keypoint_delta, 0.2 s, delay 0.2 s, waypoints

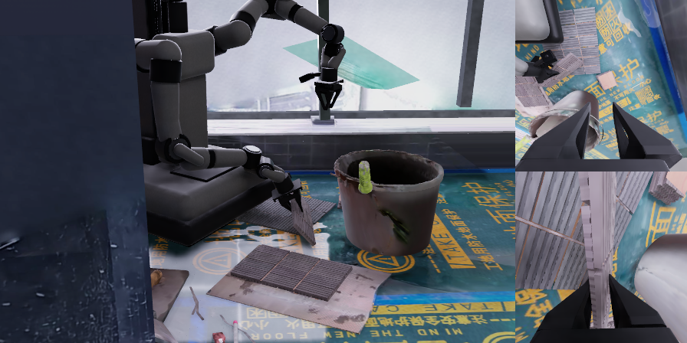R 133 818 1862, 44 89 8, 90 -44 -1, 24. L 245 517 2082, 0 100 -1, 56 1 83, 35. Camera 878, 0 34 94, 100 0 0

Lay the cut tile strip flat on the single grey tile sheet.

R486511478492496544500492544 L500499500497501495502501503
